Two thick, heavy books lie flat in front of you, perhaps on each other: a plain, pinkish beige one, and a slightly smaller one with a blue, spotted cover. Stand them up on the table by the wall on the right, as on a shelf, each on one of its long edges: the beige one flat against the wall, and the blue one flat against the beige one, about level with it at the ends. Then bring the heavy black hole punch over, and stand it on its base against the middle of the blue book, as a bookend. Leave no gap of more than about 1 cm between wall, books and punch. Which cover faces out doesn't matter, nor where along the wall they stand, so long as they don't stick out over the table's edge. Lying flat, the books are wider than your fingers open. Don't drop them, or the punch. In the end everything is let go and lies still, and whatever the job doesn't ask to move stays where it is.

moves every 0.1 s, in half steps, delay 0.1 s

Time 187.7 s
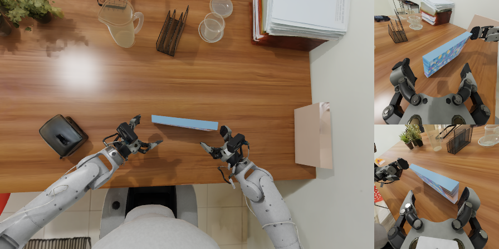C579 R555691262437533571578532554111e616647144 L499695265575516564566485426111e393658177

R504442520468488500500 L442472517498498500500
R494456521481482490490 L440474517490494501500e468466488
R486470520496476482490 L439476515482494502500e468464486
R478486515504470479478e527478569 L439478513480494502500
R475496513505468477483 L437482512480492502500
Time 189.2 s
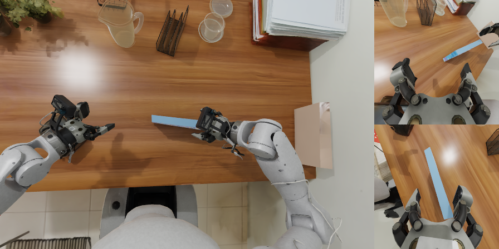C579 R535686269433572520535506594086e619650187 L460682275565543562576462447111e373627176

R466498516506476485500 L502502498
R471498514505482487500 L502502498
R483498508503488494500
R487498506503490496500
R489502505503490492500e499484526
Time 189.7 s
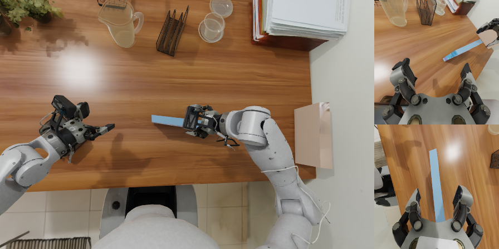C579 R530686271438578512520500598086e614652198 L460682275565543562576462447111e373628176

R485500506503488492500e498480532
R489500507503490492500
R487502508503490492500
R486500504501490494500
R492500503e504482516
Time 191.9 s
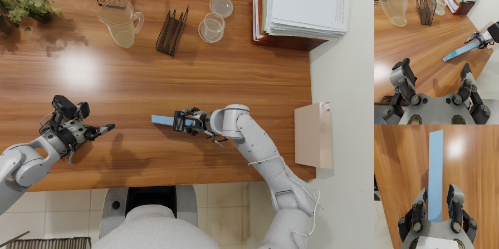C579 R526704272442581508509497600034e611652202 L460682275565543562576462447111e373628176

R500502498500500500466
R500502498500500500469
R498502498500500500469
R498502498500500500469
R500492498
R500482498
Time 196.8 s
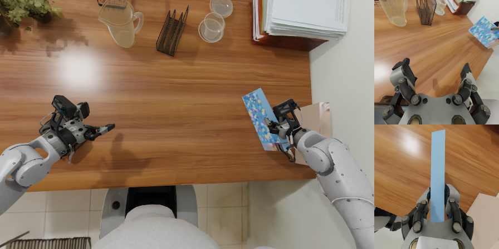C579 R616688275477581554591498542032e633601168 L460682275565543562576462447111e373628176

R585504469498524496490e491450493
R585504469498524496490
R583504470498524496490
R583502470498522496490
R583500472498522496490
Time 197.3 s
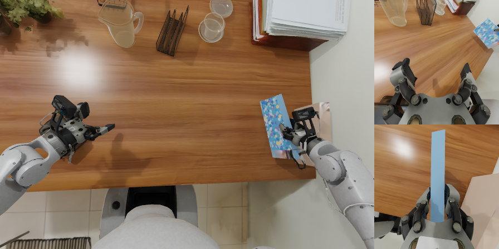C579 R633689268488581557597499523032e632592166 L460682275565543562576462447111e373628176

R585498471498524496490
R583498472500524496490
R583498472500524496490
R582510476500520496490
R580518480500516496490
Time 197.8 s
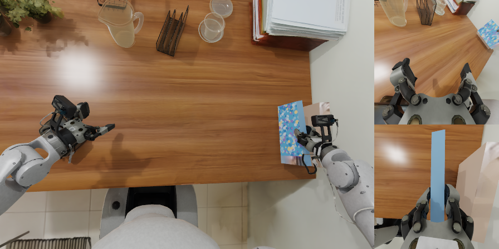C579 R651690262499581558600498504032e631590165 L460682275565543562576462447111e373628176

R561542487498510498490
R541562491
R521558491
R511544493
R509526495
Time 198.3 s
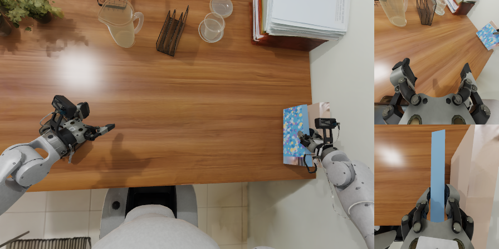C579 R659700261501582558600498500032e633597167 L460682275565543562576462447111e373628176

R511520493
R513514492
R513512492
R511508493500500498527
R511504493500500498527
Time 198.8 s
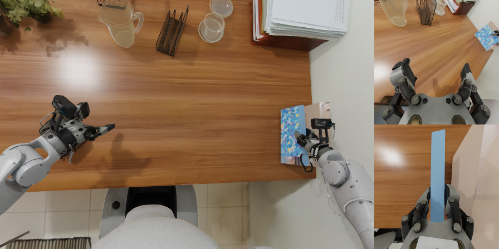C579 R659703262501581559600498500035e633599168 L460682275565543562576462447111e373628176

R511504491498500496523
R511506489496500497506
R509506489
R506508487
R507506489
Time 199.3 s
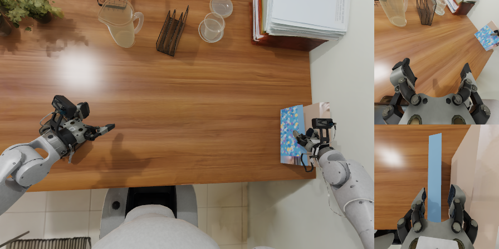C579 R660703262502581559600497501058e633598167 L460682275565543562576462447111e373628176

R505476491
R503446494
R502410500
R500392504
R503426506
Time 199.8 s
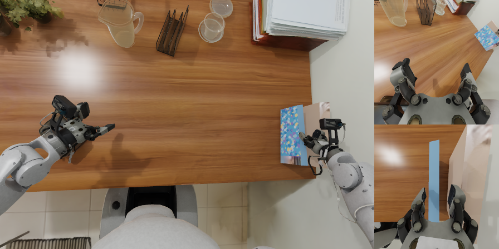C579 R660689260502582557600497500058e631591165 L460682275565543562576462447111e373628176

R500472504
R496500500
hold
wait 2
R478502499503506496500
R457504497507510491500
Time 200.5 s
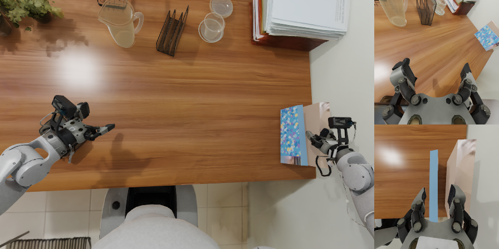C579 R660685261506581559600494498058e630587163 L460682275565543562576462447111e373628176

R433508492506512487500
R428508491508514485500
R422518491510514483500
R428528491512518480500
R441550493512516482460
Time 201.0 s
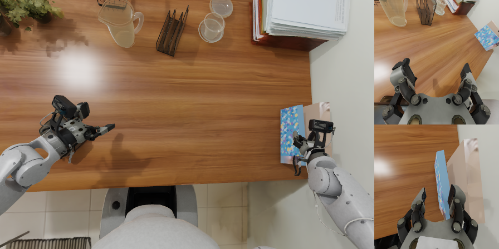C579 R646687259530572563596478480058e630588163 L460682275565543562576462447111e373628176

R455570493510516483460
R477582495508516485460
R484584498508514487474
R500582496508516485488
R498584498508514487500
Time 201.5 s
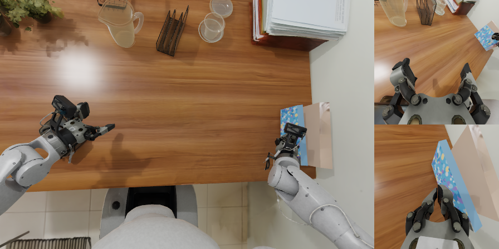C579 R643703258551558564586465463000e633607169 L460682275565543562576462447111e373628176

R504584498507514489500
R511582495507510491500
R507550495503506496500
R501522494
hold
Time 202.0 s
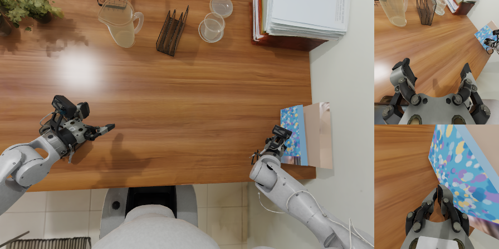C579 R645717258558552563581462456000e632625174 L460682275565543562576462447111e373628176

hold
hold
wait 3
R516524500498500498500
R532548498494500499500
R546550496492500499500
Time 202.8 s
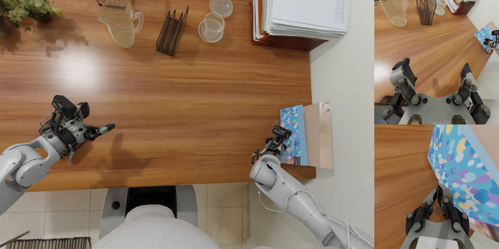C579 R649721258559552562581461456000e632626174 L460682275565543562576462447111e373628176

R552538500
R556518499
R556506497
R560500497
R568496494
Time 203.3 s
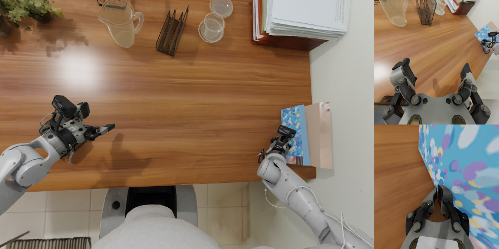C579 R660727258557554562582461458000e632628175 L460682275565543562576462447111e373628176

R568494494
R568494496
R568494496
R570492493
R550492494
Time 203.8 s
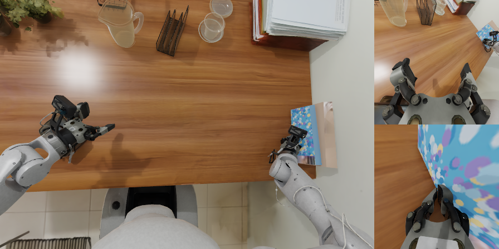C579 R671727257558554561581460458000e632627175 L460682275565543562576462447111e373628176

R500500500500500500500
R500500500500500500500
R491504505
R506500501
hold
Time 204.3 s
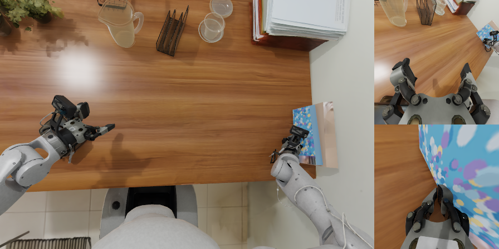C579 R672727258557554562582462458000e632627175 L460682275565543562576462447111e373628176

hold
hold
hold
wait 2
R506498499
R512496499
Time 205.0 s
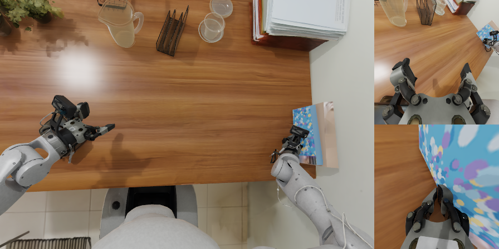C579 R672727258557554562582462458000e632627175 L460682275565543562576462447111e373628176

R524492497
R532488498
R542488495
R548488494
R551486492
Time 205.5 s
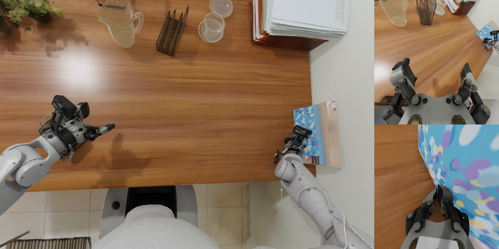C579 R677727258554555563584463460000e632627174 L460682275565543562576462447111e373628176

R549486492
R540488495
R534488496
R530490498
R528492499
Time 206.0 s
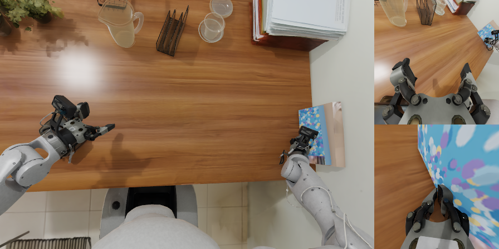C579 R683727257555555563583463459000e632627175 L460682275565543562576462447111e373628176

R530492498
R530492496
R532490496
R530490494
R526488495500504496500
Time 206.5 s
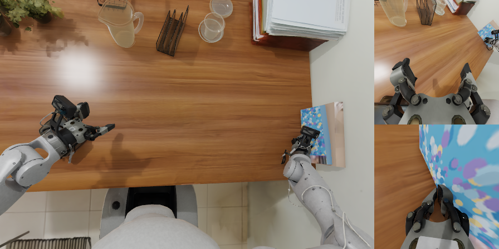C579 R684727258554555563584464460000e632627175 L460682275565543562576462447111e373628176

R526488495500504496500
R526488495500504496500
R526486495501504494500
R526486495501504494500
R525486493501504494500
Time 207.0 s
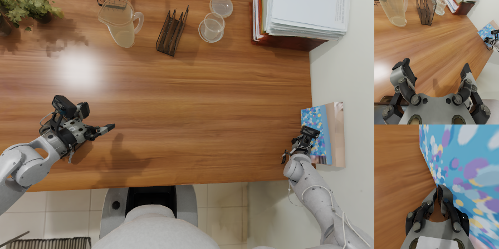C579 R684727258554556563584464460000e632627175 L460682275565543562576462447111e373628176

R525486493500504496500
R526486495500504496500
R503480494500504496500
R483474494501504494500
R456468501502500498540
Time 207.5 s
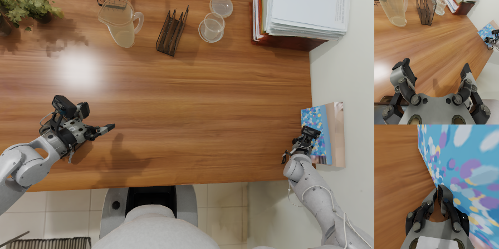C579 R684724257557554562582461458000e632625174 L460682275565543562576462447111e373628176

R434474506500496504540
R434470506500496504540
R439466510498494504540
R440460517499492508530
R444456521501490508516
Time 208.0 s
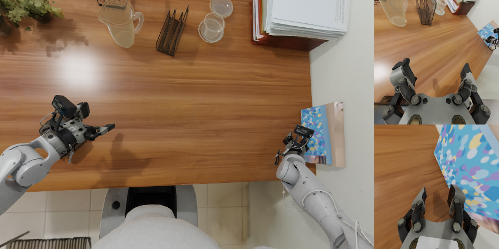C579 R667718259552557564586465462068e634618172 L460682275565543562576462447111e373628176

R444454523501490506500
R444458521499490506500
R444456523501492508500
R442460521501492508500
R436464522499490508500
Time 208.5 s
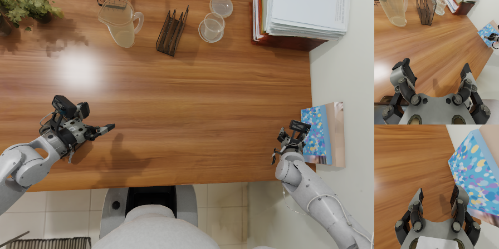C579 R653709264542561567591471470072e634611170 L460682275565543562576462447111e373627176

R438466522499490508500
R438470524501490508500 L488498499500496500500
R434474522501490508500 L474498501500494502500
R432478520501490508500 L468500502498492502500
R432480522501490508500 L460498503500490502500
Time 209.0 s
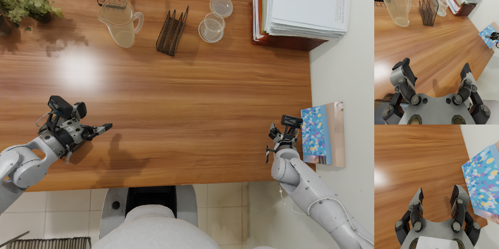C579 R636703269531565570595478479072e634609170 L456682275563543565578462450111e372622177

R430486523499490508500 L454498502500488504500
R428488523499490508500 L452500502499488506500
R428490523501492510500 L454500500501490506500
R426492523501492510500 L452500500500490504500
R426492521499490508500 L451504498499490506500
